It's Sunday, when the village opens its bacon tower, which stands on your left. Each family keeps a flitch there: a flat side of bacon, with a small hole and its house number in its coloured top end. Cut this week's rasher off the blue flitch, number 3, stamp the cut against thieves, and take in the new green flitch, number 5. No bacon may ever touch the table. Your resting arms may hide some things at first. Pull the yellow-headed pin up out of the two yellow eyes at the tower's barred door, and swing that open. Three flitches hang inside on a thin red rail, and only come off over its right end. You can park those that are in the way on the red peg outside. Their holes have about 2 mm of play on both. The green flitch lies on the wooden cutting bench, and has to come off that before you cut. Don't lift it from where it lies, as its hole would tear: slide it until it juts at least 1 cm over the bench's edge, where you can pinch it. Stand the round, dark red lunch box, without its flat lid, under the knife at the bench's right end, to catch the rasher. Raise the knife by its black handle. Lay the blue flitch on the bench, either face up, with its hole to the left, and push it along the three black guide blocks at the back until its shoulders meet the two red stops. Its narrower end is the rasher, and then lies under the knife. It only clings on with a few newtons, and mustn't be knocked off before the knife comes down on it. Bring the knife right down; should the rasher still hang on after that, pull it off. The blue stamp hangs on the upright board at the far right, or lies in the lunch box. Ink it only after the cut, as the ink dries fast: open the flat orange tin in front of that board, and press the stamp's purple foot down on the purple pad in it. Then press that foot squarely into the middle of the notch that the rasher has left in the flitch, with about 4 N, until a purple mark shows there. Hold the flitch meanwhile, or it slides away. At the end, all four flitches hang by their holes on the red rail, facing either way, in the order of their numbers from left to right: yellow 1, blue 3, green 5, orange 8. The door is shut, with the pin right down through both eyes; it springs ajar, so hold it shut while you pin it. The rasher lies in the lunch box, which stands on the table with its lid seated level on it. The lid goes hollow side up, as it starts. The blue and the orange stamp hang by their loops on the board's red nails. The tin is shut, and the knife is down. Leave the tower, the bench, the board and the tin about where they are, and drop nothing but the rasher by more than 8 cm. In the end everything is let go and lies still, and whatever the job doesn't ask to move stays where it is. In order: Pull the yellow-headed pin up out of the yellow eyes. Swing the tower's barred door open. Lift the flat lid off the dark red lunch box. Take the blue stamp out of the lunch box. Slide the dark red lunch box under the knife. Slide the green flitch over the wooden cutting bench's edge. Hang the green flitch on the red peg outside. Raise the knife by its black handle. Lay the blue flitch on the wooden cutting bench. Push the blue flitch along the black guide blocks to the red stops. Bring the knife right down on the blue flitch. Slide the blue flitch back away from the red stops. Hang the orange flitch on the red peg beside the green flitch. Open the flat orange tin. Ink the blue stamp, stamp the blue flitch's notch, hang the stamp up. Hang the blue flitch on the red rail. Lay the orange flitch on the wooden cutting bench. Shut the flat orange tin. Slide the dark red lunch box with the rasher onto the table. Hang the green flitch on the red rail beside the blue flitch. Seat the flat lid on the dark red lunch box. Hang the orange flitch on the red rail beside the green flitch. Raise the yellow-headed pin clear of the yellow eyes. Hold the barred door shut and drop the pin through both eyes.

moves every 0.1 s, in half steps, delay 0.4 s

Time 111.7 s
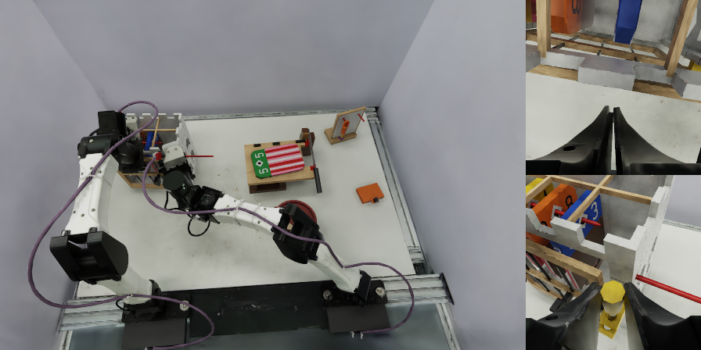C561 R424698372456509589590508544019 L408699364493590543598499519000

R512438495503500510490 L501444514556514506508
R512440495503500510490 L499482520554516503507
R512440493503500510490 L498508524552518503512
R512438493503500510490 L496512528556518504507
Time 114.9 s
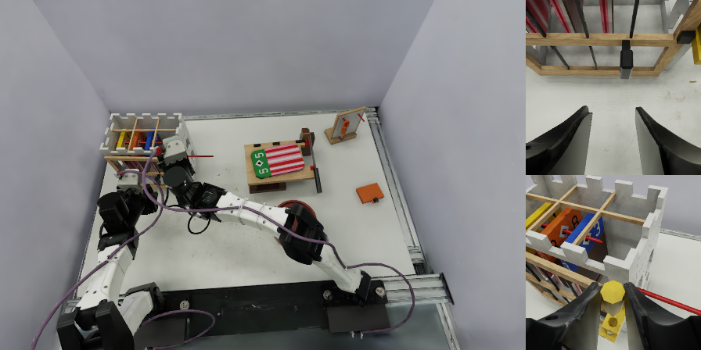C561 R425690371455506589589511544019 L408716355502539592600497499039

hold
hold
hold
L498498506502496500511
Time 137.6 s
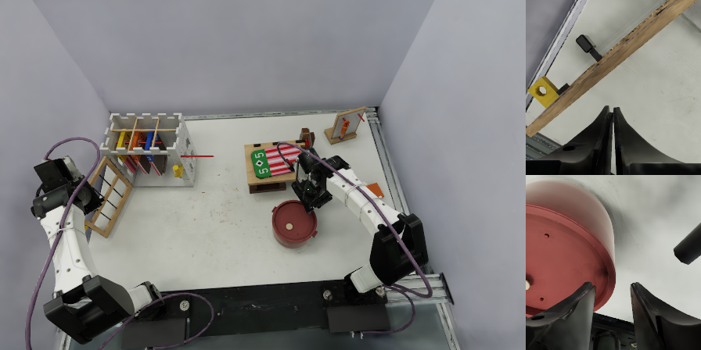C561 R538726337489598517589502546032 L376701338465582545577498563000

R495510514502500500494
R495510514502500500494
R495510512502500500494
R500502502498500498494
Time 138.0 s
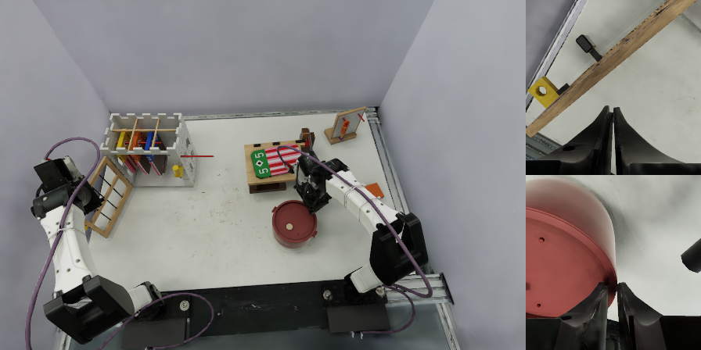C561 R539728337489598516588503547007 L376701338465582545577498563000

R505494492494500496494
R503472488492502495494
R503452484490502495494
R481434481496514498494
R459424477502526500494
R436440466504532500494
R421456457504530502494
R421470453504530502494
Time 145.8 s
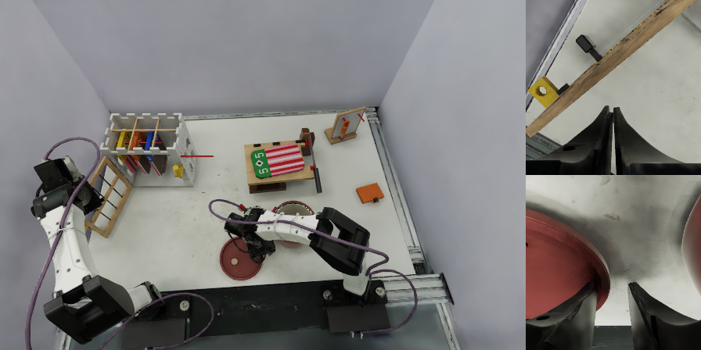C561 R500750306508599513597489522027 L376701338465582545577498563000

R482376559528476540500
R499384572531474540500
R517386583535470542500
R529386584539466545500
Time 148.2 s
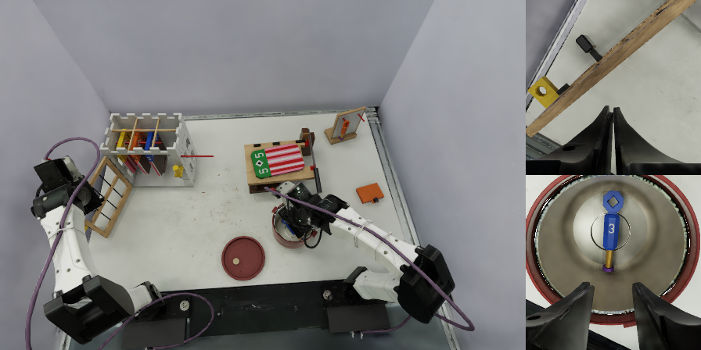C561 R528730324475591532577499563035 L376701338465582545577498563000

R461442546526502530500
R463444544524502528500
R468456536519500521500
R474470528513500515500
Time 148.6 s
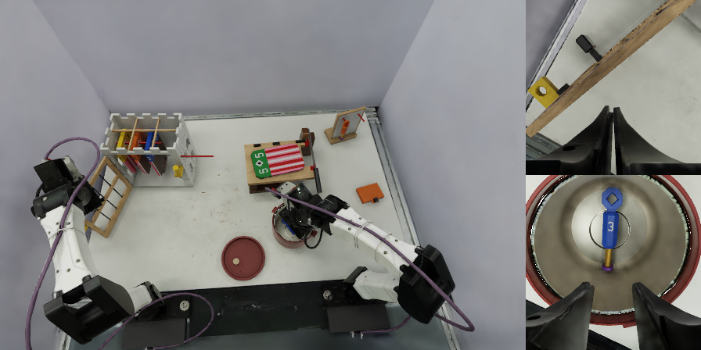C561 R528730324474591532578500563035 L376701338465582545577498563000

R479480521509500511500
R485486515508500506500
R493492510
R498496504
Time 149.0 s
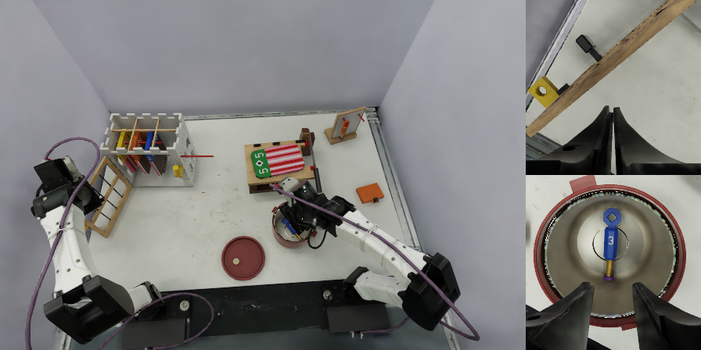C561 R525726328466586539578502563035 L376701338465582545577498563000

hold
hold
R502502498
R502502498
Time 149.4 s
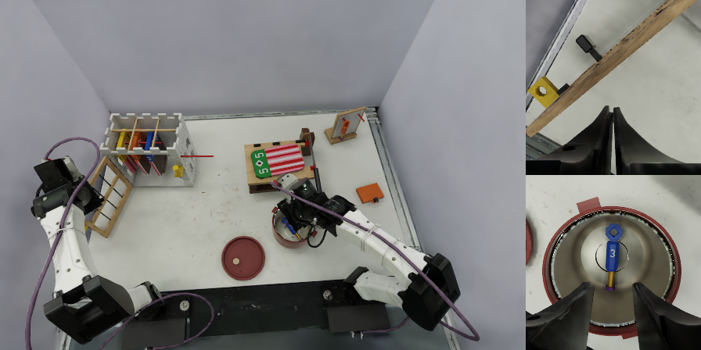C561 R523724330463583542578503563035 L376701338465582545577498563000

R502502496
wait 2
R502502496
R502502496
R500502502498504498500
R495504508496506498500
R491508515494510498500
R488516523492514495500
R491520519492512494500
R491518517494510494500
R491514519500508500500
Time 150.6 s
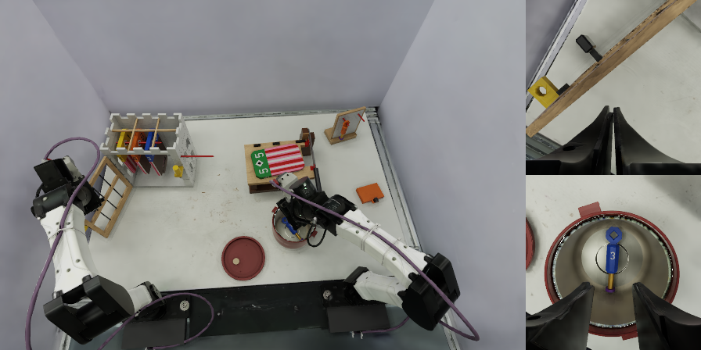C561 R522723331463583542578503563035 L376701338465582545577498563000

R486514525506508504500
R489530521506506504500
R491548515504506502500
R499568508
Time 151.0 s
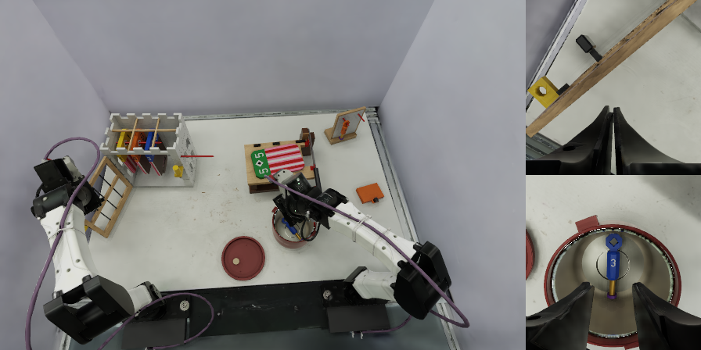C561 R520725333466585540580504560035 L376701338465582545577498563000

R504580502498506498500
R504578502
R504572504
R504568502500504498500
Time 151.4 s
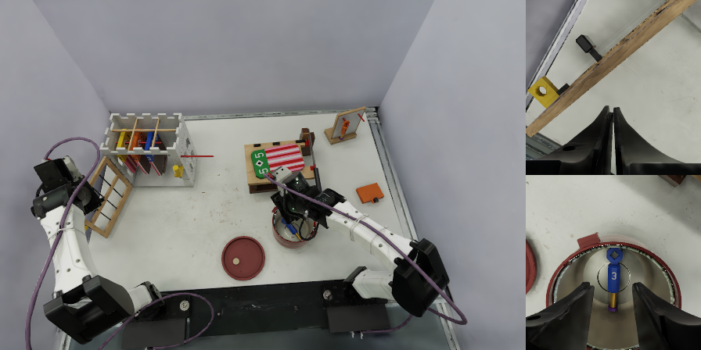C561 R518728336464583543580504560035 L376701338465582545577498563000

R506564500
R506560500
R508556501
R506550500
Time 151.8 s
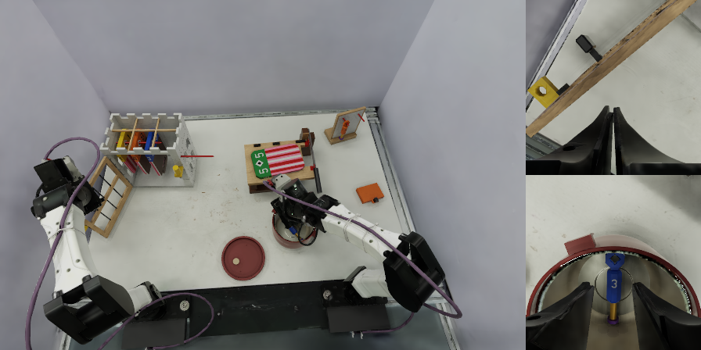C561 R518737335464583542580504560035 L376701338465582545577498563000

R506546500
R506542498
R512540495496504496500
R515538491494504494500
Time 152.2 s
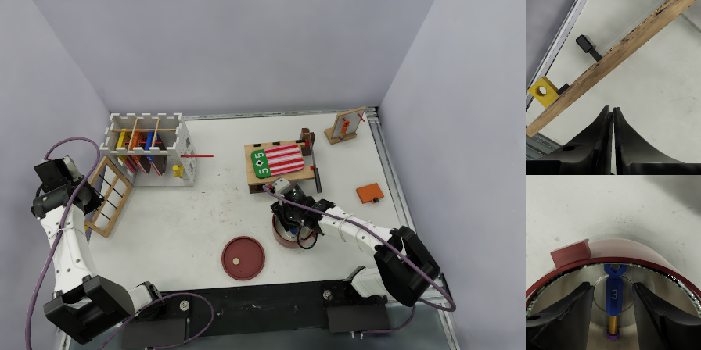C561 R518743335464583542580504560035 L376701338465582545577498563000

R519538487495504492500
R519538485495504492500
R519536485495504492500
R517530487494504494500
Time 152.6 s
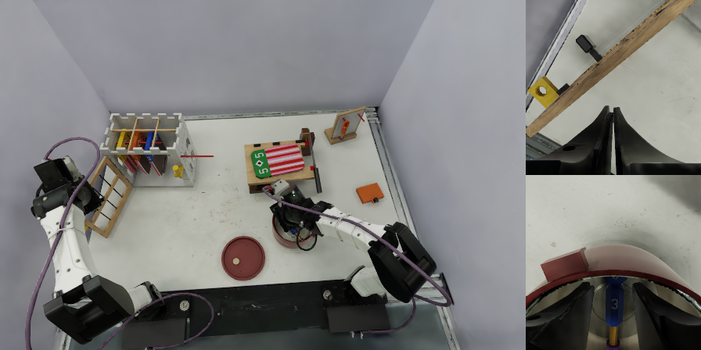C561 R517746336464583542580504560035 L376701338465582545577498563000

R517526491496504494500
R517526491496504494500
R515526489496504494500
R515526489496504494500
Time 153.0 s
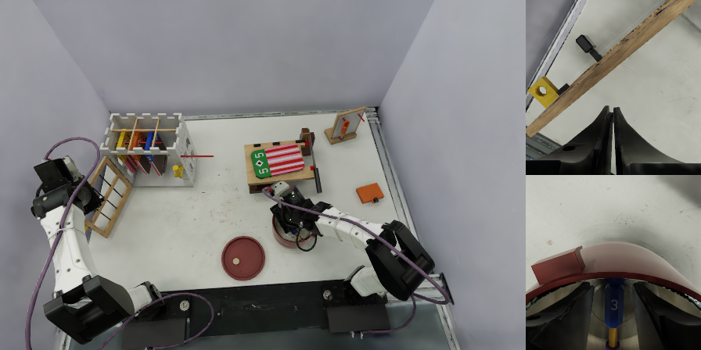C561 R518748335465584541580504560035 L376701338465582545577498563000

R515522491496504496500
R508512497
R502504500
hold
hold
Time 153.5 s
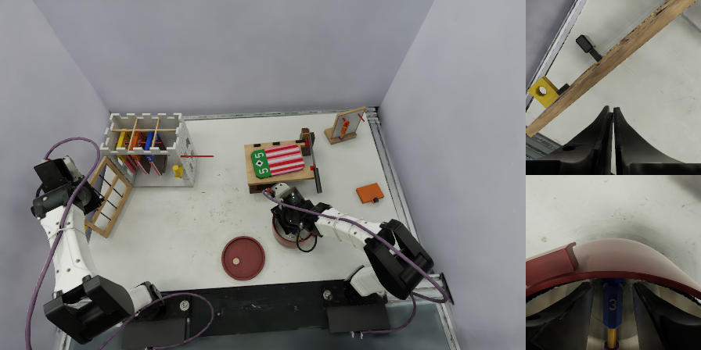C561 R520750334467585540581503559035 L376701338465582545577498563000

hold
hold
R502500498498500500464
R502500498500500498464
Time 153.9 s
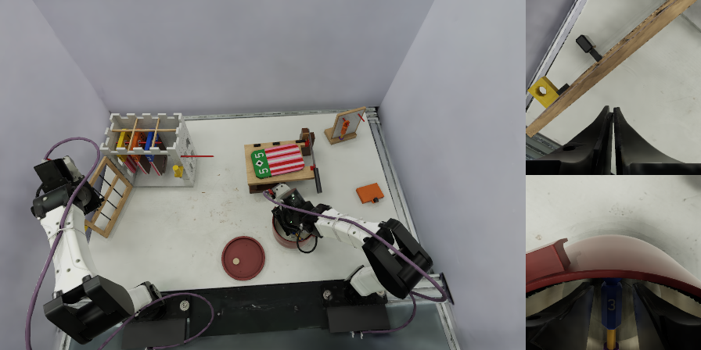C561 R520751334467585541581503558035 L376701338465582545577498563000

R500500498500500498477
R500500498500500500482
R502500500498500500482
R502500498498500500482
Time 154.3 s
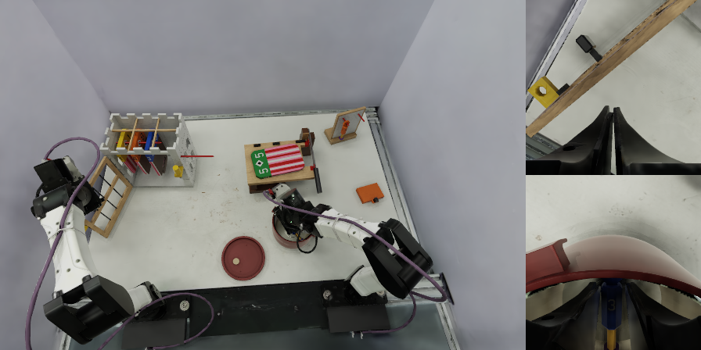C561 R520751334467585541581503558019 L376701338465582545577498563000

R509496489494498496490
R515492479491498491490
R515474479491498491490
R513454481490498493490
R509434489494500496490
R502420496
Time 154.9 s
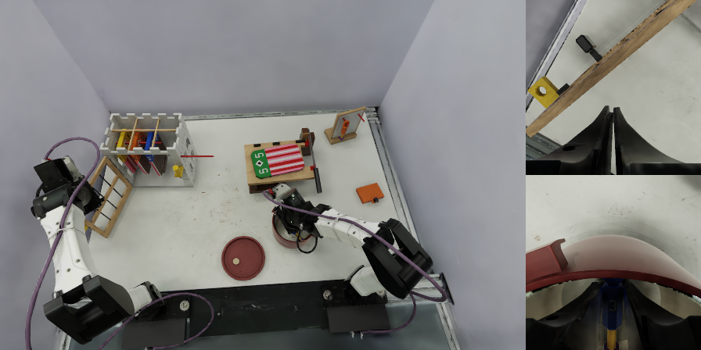C561 R520751334468586541582503558019 L376701338465582545577498563000

R505412492498500500490
R511410487494500498490
R511396487494498498490
R509384487
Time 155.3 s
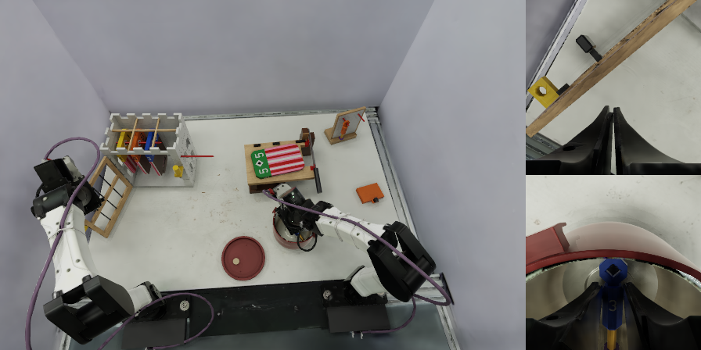C561 R522745332471588537582502558019 L376701338465582545577498563000

R518386493502492504490
R530392496505486508490
R561428490506486506490
R579454487506484504490
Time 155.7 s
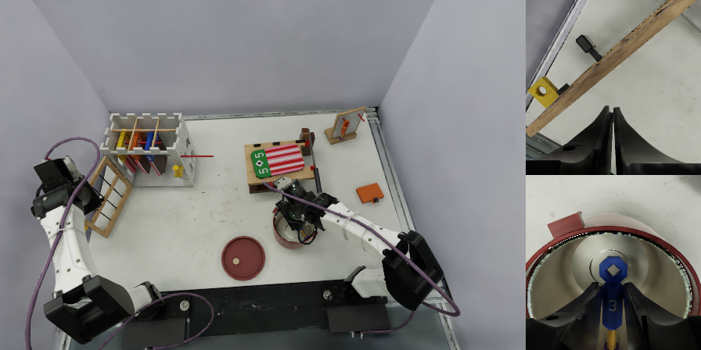C561 R522733332472589536582502558019 L376701338465582545577498563000

R581476481504484502490
R584496473500484502490
R584508469498482500490
R584512469498482500490
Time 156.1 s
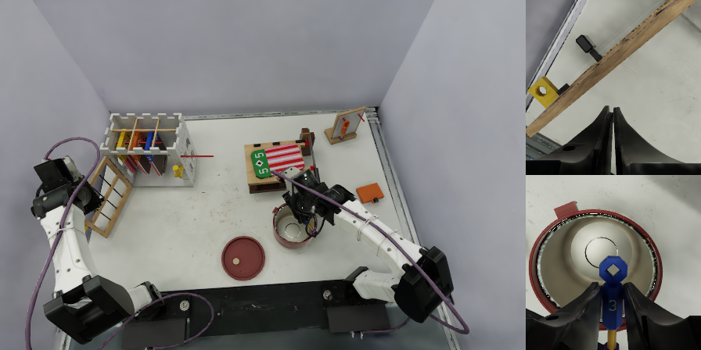C561 R529721333469586540582502558019 L376701338465582545577498563000

R554506473500480502490
R552504475502480502490
R556504478502480502490
R574508479502482504490
